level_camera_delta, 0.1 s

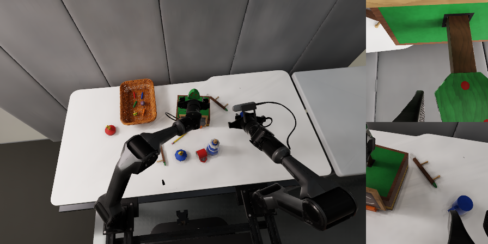R 241 760 431, -5 64 77, 98 -11 15, 28. L 41 820 556, 3 56 83, -100 -2 5, 82. Camera 982, -1 88 47, 100 1 0

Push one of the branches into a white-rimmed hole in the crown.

R489529562473494481501 L501491479500500501499
